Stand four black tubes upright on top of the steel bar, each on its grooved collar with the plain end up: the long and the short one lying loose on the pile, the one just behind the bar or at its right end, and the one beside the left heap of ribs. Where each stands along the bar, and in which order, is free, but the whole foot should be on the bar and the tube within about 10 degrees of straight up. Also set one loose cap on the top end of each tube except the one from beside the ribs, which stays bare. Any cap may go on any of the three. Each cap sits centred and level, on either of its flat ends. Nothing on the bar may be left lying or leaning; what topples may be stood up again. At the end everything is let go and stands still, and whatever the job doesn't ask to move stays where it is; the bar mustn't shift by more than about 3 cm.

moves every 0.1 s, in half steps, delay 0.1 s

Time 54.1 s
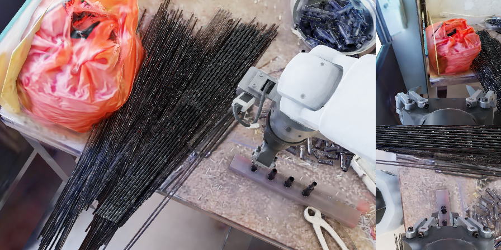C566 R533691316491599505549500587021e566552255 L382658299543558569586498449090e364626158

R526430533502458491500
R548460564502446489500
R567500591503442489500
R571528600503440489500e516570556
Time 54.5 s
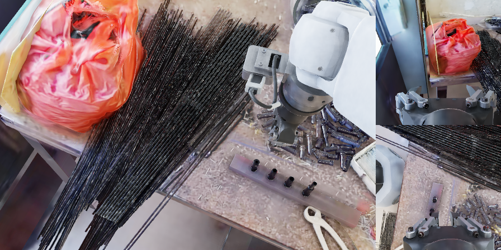C566 R539680323496600503516497599021e562549254 L382658299543558569586498449090e364626158

R574546595501440487500e525588560
R563548598502442491500
R563548598502442489500
R569550597501440487500
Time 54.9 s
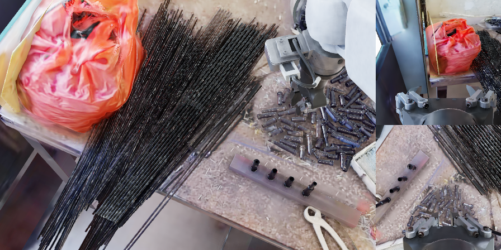C566 R555690344503600504464497593021e563567266 L382658299543558569586498449090e364626158

R567552589502448489500e506602544
R561552584504458491500e513606536
R542544564503476497500
R530536548502492500500
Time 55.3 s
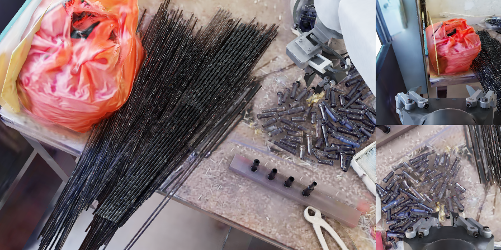C566 R566699358508599506437500578021e563583274 L382658299543558569586498449090e364626158

R517522529
R510514514e511532502
R503504505e514518499
hold
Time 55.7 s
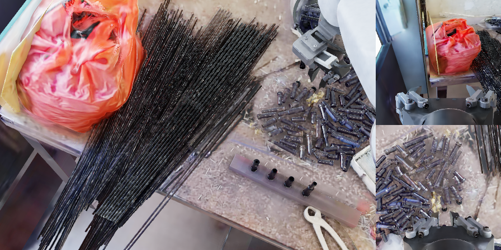C566 R568703363508599507435500576021e562592276 L382658299543558569586498449090e364626158

hold
R504500499
R504500499
hold
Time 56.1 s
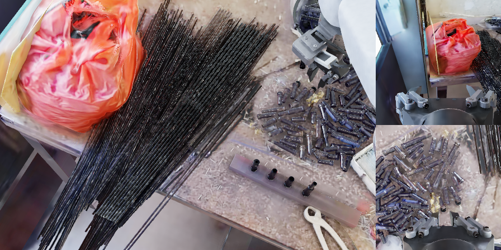C566 R568703363508599507436500577021e563593276 L382658299543558569586498449090e364626158

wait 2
R502510500
R502518501
R502526501
R501526504
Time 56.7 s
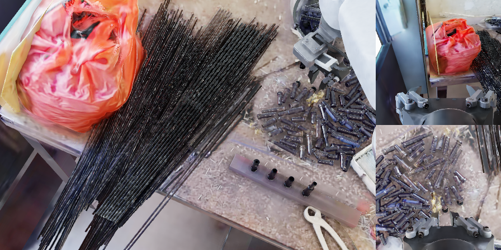C566 R569706363508599507436500577021e563595276 L382658299543558569586498449090e364626158

R501524504e508528500
R499518504e510528500
R495512503
R499506502
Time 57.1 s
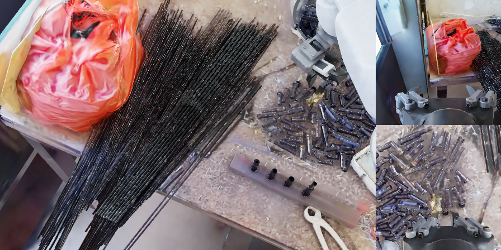C566 R569710363508599507436500577021e564599276 L382658299543558569586498449090e364626158

hold
hold
R500500502500500500494
R500500502500500500494e512510497
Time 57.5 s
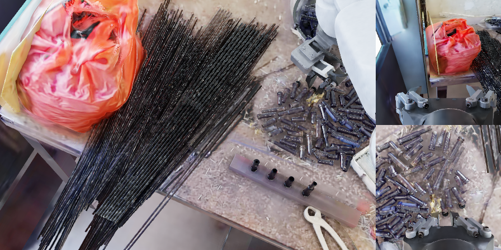C566 R570711363508599507436500577021e564600276 L382658299543558569586498449090e364626158

R498500500500500500489e511510495
R494500501500500502490
R500500500500500500492
R500500500500500498493
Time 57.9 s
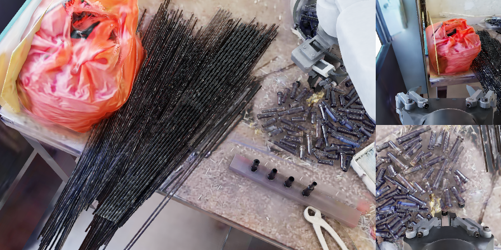C566 R569711363508599507436500577012e565601276 L382658299543558569586498449090e364626158

R500500500500500500495
R500500500500500500495
R500500500500500500504
hold
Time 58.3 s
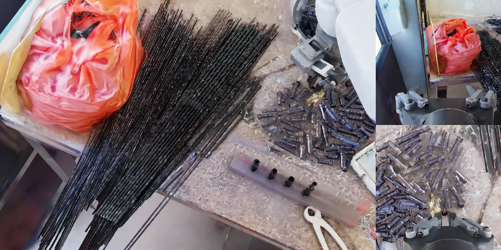C566 R569710364508599507436500577012e565601276 L382658299543558569586498449090e364626158

hold
hold
R505498503
R508494506
R506468509
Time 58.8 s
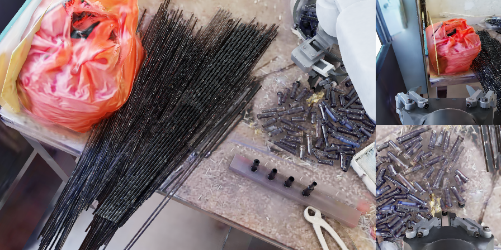C566 R570710364508599507436500577012e566600276 L382658299543558569586498449090e364626158

R502442508
R475432463
R450440413
R424456374498494500500e582404429
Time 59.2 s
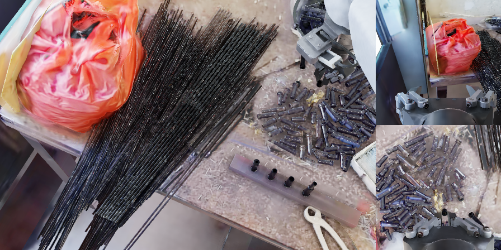C566 R568698357509599508438499578012e572590270 L382658299543558569586498449090e364626158

R416466366498494500500e571426429
R409470361497494505500
R416470364499494502500
R425480376
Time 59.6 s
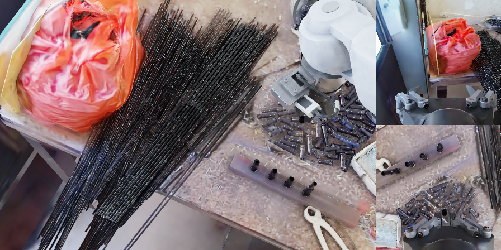C566 R555693334509599508437500578012e583576259 L382658299543558569586498449090e364626158

R431488383
R450502411
R462514437
R480516468
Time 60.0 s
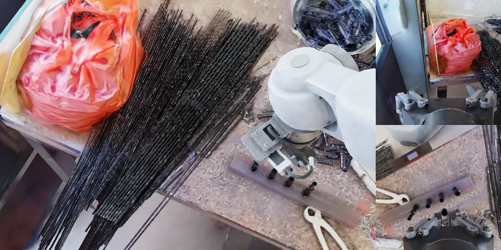C566 R544691314509599508436500577012e587569252 L382658299543558569586498449090e364626158

R493512487
R500510498
R500510498
R500508500
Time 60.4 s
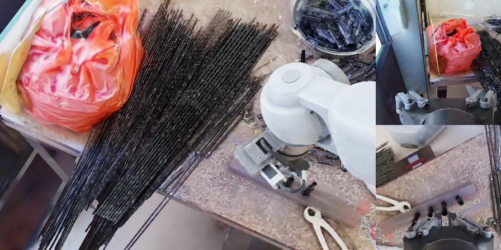C566 R542694311508599507436500577012e588570252 L382658299543558569586498449090e364626158

R500506500
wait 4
R500502500
R500504500
R500502500500500500514
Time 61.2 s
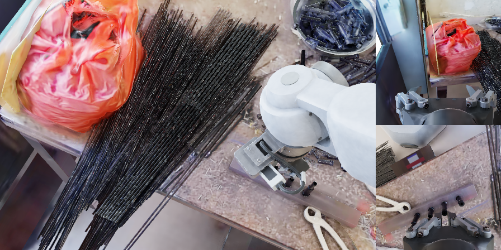C566 R542695311508599507436500577012e588570252 L382658299543558569586498449090e364626158

R500502500500500500510
R500500500500500500507
hold
hold
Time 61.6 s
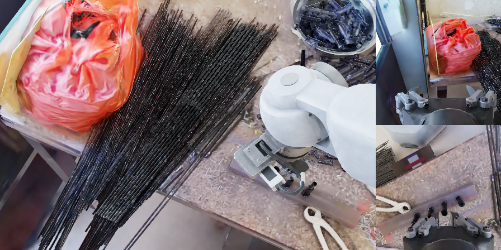C566 R542695311508599507436500577021e587570252 L382658299543558569586498449090e364626158

hold
R500496500
R500492500
R507476513
R514460523
R539468561504492499500
R560484588503486497500
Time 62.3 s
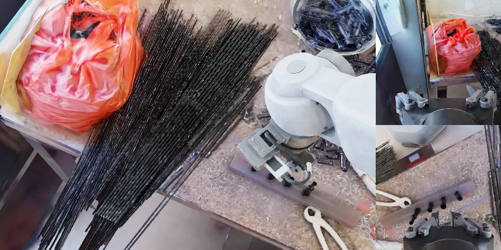C566 R544690315508599507434500575021e587569252 L382658299543558569586498449090e364626158

R570504613505482497500
R568512628507478494500
R550518638507478494500
R531516647507476494500e452560565
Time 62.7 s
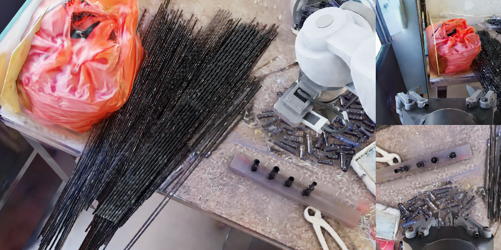C566 R556691337510599512423500563021e583574258 L382658299543558569586498449090e364626158

R518528634507478496500e449570562
R512540618508484498500
R510548576504492499500
R511548545502498500500
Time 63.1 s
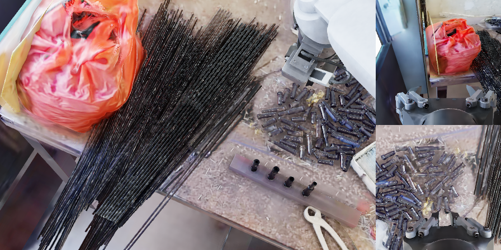C566 R559698362510598518414500551021e573587270 L382658299543558569586498449090e364626158

R509532520
R504518507
R503504503
Re506510499
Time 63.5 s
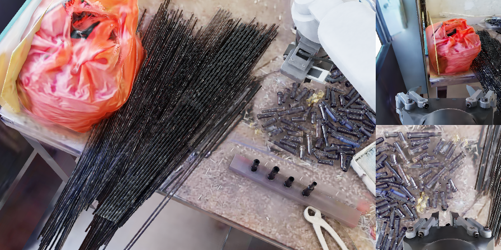C566 R560704366510598519414500550021e570593273 L382658299543558569586498449090e364626158

Re506508499
hold
hold
hold
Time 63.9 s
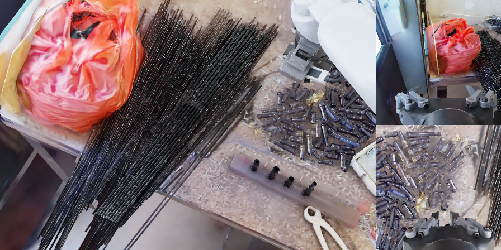C566 R560704366510598519413500550021e570594273 L382658299543558569586498449090e364626158

R502506500
R502514501
R502524501
R501528504
R499526504
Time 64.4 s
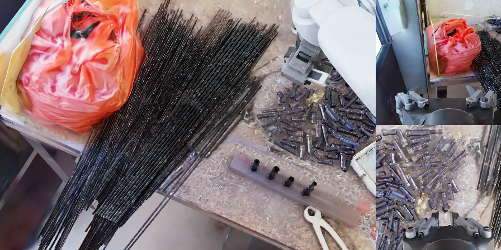C566 R561707367510598519414499550021e570596273 L382658299543558569586498449090e364626158

R501520504
R500512502
R500506502
R498504500e506514499
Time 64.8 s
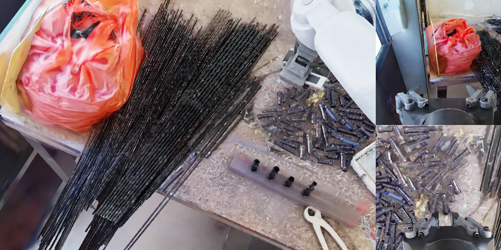C566 R562710367510598518414500550021e569598274 L382658299543558569586498449090e364626158

Re506514499
R496502499500500500494
R498500500500498500494
R498502499500498500489
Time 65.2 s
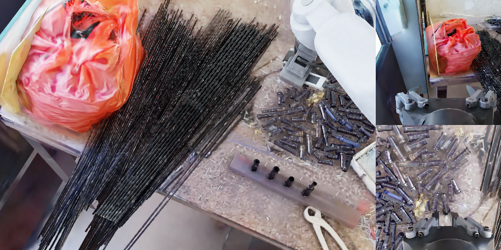C566 R562710367510598519414500550018e570600274 L382658299543558569586498449090e364626158

R498500500500500500490
R498500500500500500492
R500500500500500500493
R500500500500500500495
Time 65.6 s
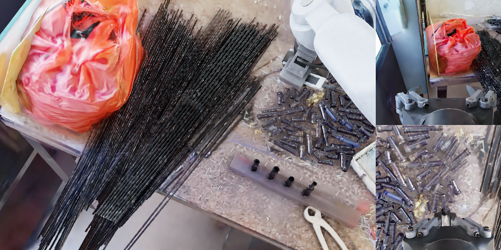C566 R561710367510598518413500550012e570600274 L382658299543558569586498449090e364626158

R500498502500500500495
R503498503500500500504
R509482510
R512468516
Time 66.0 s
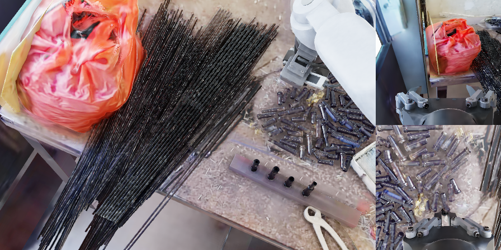C566 R562710367510598518413500550012e571598273 L382658299543558569586498449090e364626158

R507446488
R501434454
R492438407500510500500
R483448377498518500500
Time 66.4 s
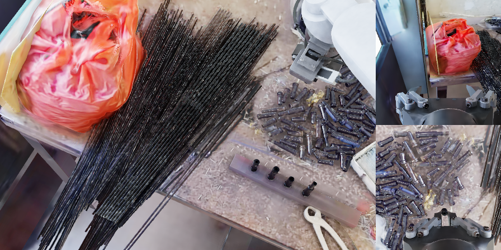C566 R564699362512597519415500553012e577591269 L382658299543558569586498449090e364626158

R476456358497520503500e580444421
R479456355499522502500e575454418
R478460355499522502500
R476460356498522500500
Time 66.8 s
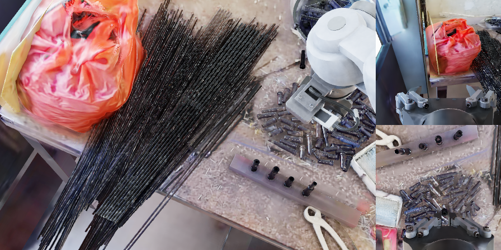C566 R562690336514598516426500567012e592580253 L382658299543558569586498449090e364626158

R482472364498518500500
R484480374500514500500
R489496402498508500500
R489510427e513482468
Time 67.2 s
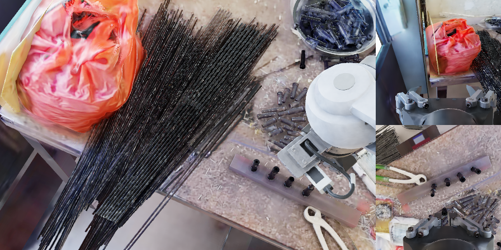C566 R559684311516598514436499577012e601575239 L382658299543558569586498449090e364626158

R497514462e501482485
R500510484
R499508496
R498508499
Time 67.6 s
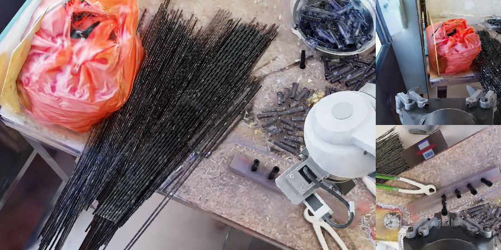C566 R558686304516598513436500577012e602573236 L382658299543558569586498449090e364626158

R500508498
R500508498
R500504498e493488504
Re492488502
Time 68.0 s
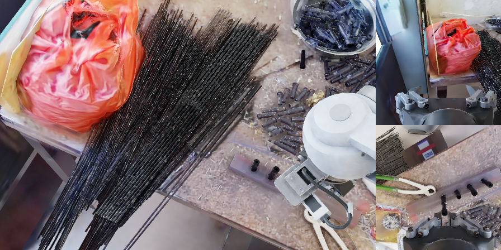C566 R558688304516598513436500577012e601573237 L382658299543558569586498449090e364626158

hold
hold
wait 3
R500504500
R500506500
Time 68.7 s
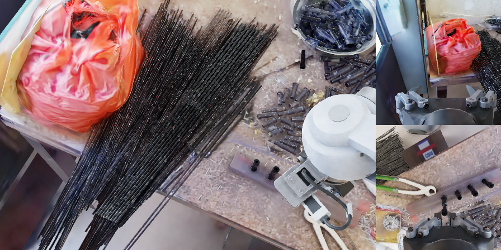C566 R558688303516598513436500577012e601572237 L382658299543558569586498449090e364626158

R500504500500500500514
R500502500500500500510
R500502502502500500507
hold
